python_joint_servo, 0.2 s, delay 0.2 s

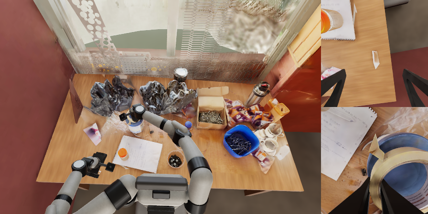R joints -57 -16 -61 -59 -27 36 -81, 475 188 198, -5 10 -99, 91 41 -1, 15. L joints -88 124 -107 -130 -22 -12 -60, 142 363 236, 0 0 -100, -98 21 0, 88. Camera -97 -5 1335, 51 2 -86, 3 -100 -1
right.servo_j([-0.988, -0.275, -1.069, -1.037, -0.470, 0.632, -1.419])
right.gripper.move(0.015)
left.servo_j([-1.537, 2.156, -1.873, -2.264, -0.385, -0.203, -1.040])
left.gripper.move(0.088)

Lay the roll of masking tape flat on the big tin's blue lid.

right.servo_j([-0.989, -0.330, -1.070, -0.934, -0.452, 0.593, -1.377])
right.gripper.move(0.000)
left.gripper.move(0.090)
